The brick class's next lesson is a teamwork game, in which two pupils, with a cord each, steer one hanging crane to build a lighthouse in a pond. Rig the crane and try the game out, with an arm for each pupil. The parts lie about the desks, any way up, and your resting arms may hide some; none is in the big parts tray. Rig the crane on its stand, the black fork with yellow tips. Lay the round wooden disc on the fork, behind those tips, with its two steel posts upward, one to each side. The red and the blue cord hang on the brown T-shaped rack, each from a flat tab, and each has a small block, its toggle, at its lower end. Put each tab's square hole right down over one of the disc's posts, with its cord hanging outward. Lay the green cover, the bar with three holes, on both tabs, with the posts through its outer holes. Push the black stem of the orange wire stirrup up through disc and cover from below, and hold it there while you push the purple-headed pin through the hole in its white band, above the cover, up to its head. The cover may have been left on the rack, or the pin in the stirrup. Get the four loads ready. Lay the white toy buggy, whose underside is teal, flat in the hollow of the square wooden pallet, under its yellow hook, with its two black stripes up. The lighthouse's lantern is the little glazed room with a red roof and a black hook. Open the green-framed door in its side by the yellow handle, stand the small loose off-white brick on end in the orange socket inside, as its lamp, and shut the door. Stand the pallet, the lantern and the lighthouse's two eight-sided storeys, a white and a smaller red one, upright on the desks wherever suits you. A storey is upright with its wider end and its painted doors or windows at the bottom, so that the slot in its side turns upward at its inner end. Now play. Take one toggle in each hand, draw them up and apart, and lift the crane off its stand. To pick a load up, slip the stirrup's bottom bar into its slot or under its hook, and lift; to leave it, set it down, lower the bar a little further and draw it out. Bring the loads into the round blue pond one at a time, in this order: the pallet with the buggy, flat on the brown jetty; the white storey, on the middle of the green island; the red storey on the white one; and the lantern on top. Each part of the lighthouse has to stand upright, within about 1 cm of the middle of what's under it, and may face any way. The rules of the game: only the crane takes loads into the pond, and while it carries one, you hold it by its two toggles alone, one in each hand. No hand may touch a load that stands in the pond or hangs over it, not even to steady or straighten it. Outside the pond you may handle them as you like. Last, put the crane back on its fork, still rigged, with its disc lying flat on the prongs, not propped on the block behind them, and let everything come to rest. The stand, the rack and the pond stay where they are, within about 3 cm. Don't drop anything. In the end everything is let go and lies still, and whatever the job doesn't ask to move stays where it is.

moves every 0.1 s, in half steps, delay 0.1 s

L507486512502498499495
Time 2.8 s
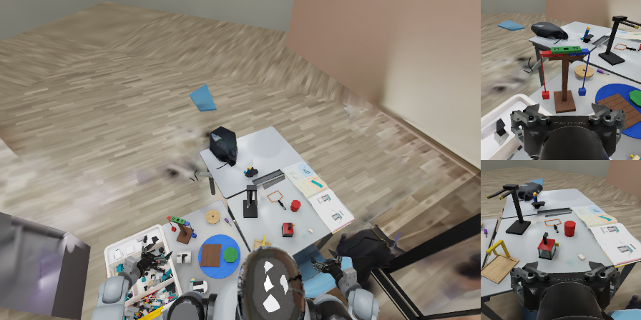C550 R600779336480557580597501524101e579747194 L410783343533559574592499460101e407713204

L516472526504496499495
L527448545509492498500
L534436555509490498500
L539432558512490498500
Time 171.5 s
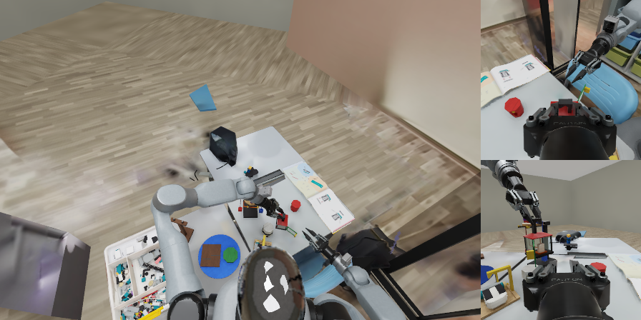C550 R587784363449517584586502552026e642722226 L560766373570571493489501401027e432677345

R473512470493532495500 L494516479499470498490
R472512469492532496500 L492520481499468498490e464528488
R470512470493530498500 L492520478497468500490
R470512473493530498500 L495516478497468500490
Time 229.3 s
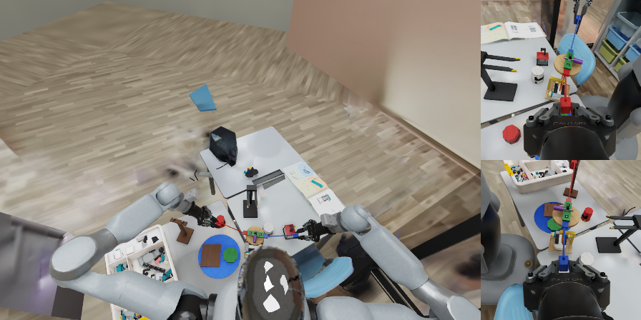C550 R563748343445583509499489599020e656691263 L476748353565575489503483402020e386665287

R460490499505486496490 L460492492
R459492500505486496490 L461494490503496503490
R444490501506482495490 L440494487502496506490
R455492498505486496490 L460496492
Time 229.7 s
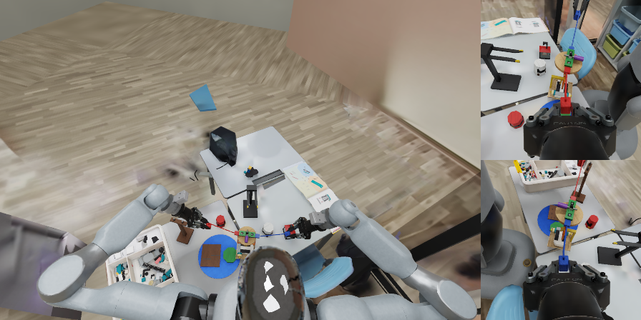C550 R552746344447584505486485598020e654692275 L465746351563578492506485401020e381674277

R458496498506486495490 L457498494503496503490
R443496503508480494490 L437498489504494505490
R453496497505484496490 L459498494
R458500498503486495490 L462500495503496500490e500602482
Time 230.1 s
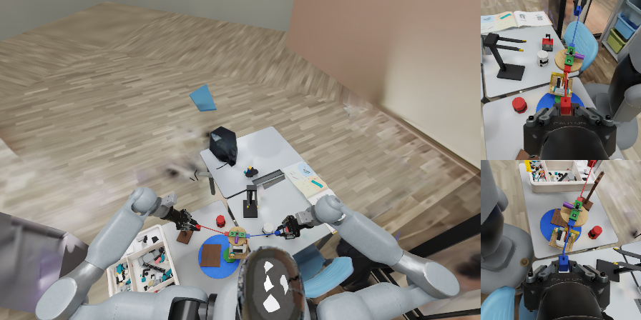C550 R542745344449586504476482595020e651693288 L456745349562578496509487401020e379689268

R443502503505482493490 L437502489503496507490
R455502498505486496490 L461498496503494500490
R459504500505486496490 L448498496504496505490
R442506501506482495490 L432504493505496506490
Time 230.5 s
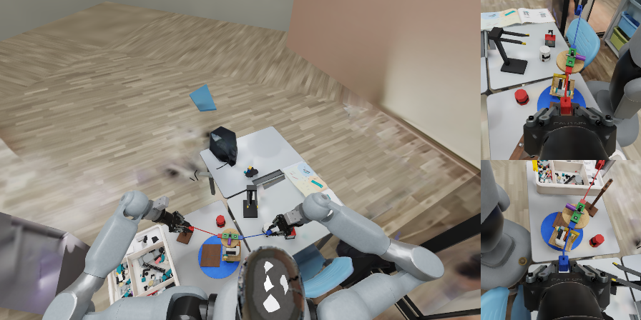C550 R531745345452588502464479591020e645692301 L446746347559581499512489401020e379697262

R453506497505486496490 L448502493504496505490
R459508500505486496490e471474547 L440504492505496506490e501478463
R444510501505482493490e456466564 L431506491505496506490
R436512498507478492490 L433510490504494505490
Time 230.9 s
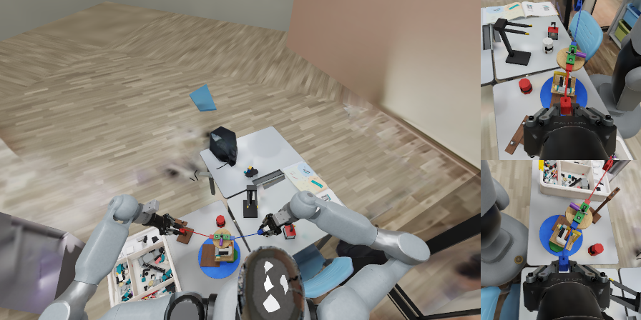C550 R521746345454589499454477586020e639690311 L435747345556583502515492401020e379694256

R447512502506482495490 L442510493504494505490
R469508500503488497490 L464508493501496504490
R474508500505490496490e475474526 L471506496501498504490
R474508500505488496490e472468525 L471508496503498503490
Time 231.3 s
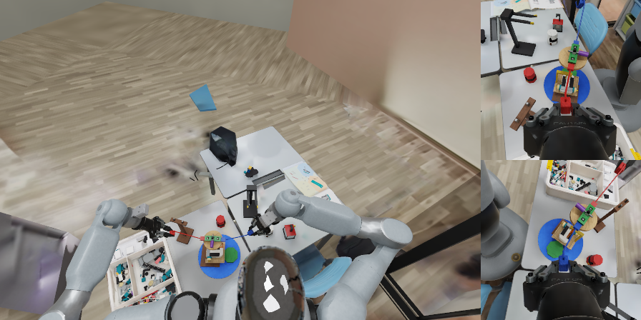C550 R513747346457590499445475580020e631686321 L427749344554584505517495402020e380692250

R476508499503488495490 L471508496503496503490
R488506502500494497490 L482506497
R490504498502494499490 L486506496
R490506498503494497490 L485506497500500503490
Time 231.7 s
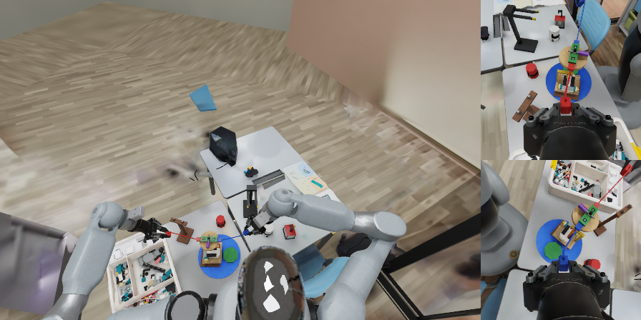C550 R509748346459591498440474576020e626682325 L423749343553585507519497402020e380691248

R487506497502492496490e482474512 L482508497501498504490
R489504499502492496490e483470511 L485506497e502486490
R496504501 L490504498e501484494
R496504498503494497490 L492502499501500502490
